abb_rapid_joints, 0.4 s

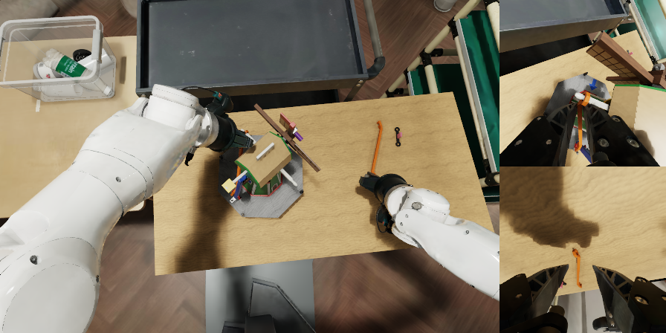R joints 3 -22 -38 -104 -52 -5 41, 462 -344 70, 49 -12 -86, 31 95 4, 39. L joints -27 -81 69 -70 -152 34 -22, 538 35 190, 13 -47 -87, -44 -82 38, 7. Camera 308 22 861, 24 -1 -97, -4 -100 0
T_ROB_R: MoveAbsJ [3.1,-22.1,-38.2,-104.2,-51.7,-5.3,40.6], vmax, fine, tool0;
T_ROB_R: g_MoveTo 39.4;
T_ROB_L: MoveAbsJ [-27.5,-81.2,69.0,-70.4,-151.7,34.5,-22.4], vmax, fine, tool0;
T_ROB_L: g_MoveTo 6.8;

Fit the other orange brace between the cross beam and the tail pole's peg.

T_ROB_R: MoveAbsJ [2.4,-23.6,-37.9,-101.5,-49.8,-5.7,40.9], vmax, fine, tool0;
T_ROB_R: g_MoveTo 39.7;
T_ROB_L: g_MoveTo 0.0;
